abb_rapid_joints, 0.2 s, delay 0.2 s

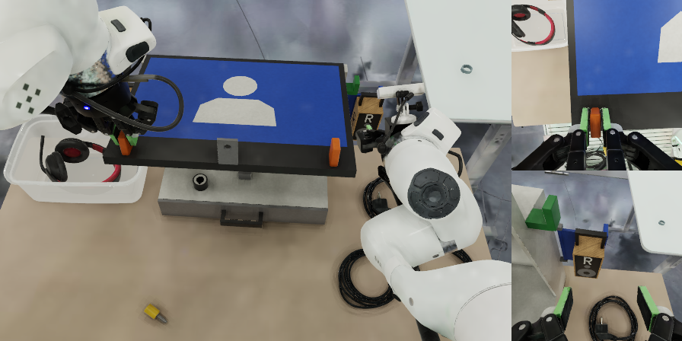R joints -53 -16 59 -136 -14 182 22, 651 -310 285, 83 -6 -55, 3 -99 15, 74. L joints -26 -8 -4 -83 5 86 -25, 468 160 464, 21 -1 -98, -4 -100 0, 13. Camera 24 -54 1009, 58 2 -82, 3 -100 0
T_ROB_R: MoveAbsJ [-53.1,-16.4,59.0,-135.8,-14.3,181.8,22.2], vmax, fine, tool0;
T_ROB_R: g_MoveTo 74.2;
T_ROB_L: MoveAbsJ [-26.5,-7.9,-4.1,-83.0,5.4,86.2,-25.1], vmax, fine, tool0;
T_ROB_L: g_MoveTo 13.5;

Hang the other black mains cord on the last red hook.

T_ROB_R: MoveAbsJ [-37.1,-9.7,42.3,-131.1,-9.0,169.3,-0.9], vmax, fine, tool0;
T_ROB_R: g_MoveTo 73.7;
T_ROB_L: g_MoveTo 0.3;
